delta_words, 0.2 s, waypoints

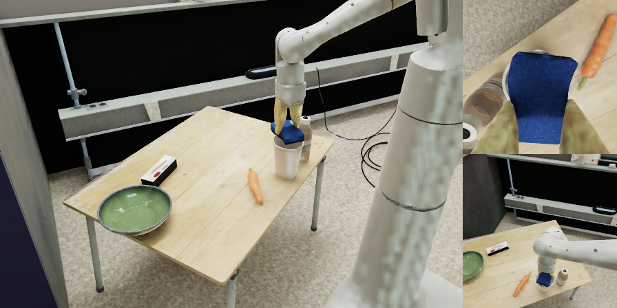R 179 601 1092, 1 100 0, -90 1 -43, 62. Camera 775, 0 54 84, 100 0 0

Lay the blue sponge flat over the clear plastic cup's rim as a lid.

R right 3 down 9 tipaway 0 close 40
